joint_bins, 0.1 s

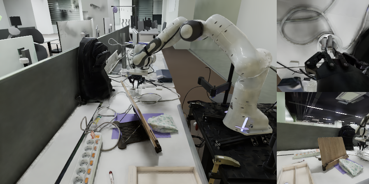R joints -43 54 1 -79 0 141 46, 572 -513 83, 12 -9 -99, 99 3 11, 31. Camera 488 801 604, 4 -92 -40, -100 -5 0

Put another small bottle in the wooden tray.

128 129 128 129 128 129 128 86
